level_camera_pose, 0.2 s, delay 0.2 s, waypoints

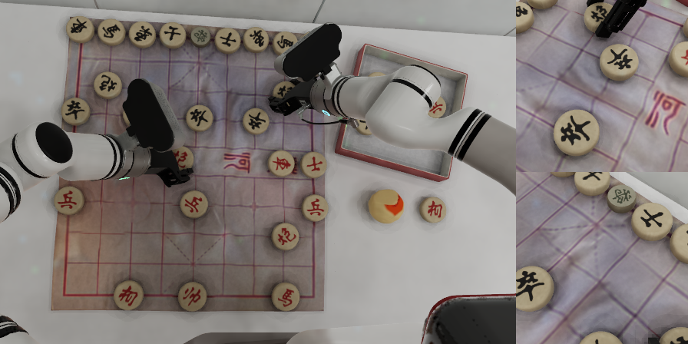R 148 849 289, -28 90 32, 76 0 65, 46. L -36 849 167, 38 91 18, 43 0 -90, 45. Camera 870, 11 98 17, 99 -11 0
R537712322472590532576500565046 L491712292538591518543500410045

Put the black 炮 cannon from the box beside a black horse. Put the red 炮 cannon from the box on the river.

R537712322472590532576500566039 L491712292539591518543499410038
